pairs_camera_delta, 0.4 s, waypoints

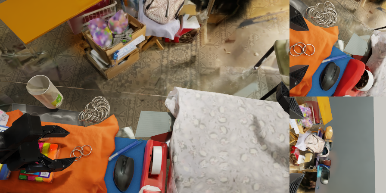R 404 -52 570, -18 -77 62, 98 -17 7, 103. L -217 145 610, 51 16 85, 37 85 -38, 72. Camera 750, 0 -40 -91

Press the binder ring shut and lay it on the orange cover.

done
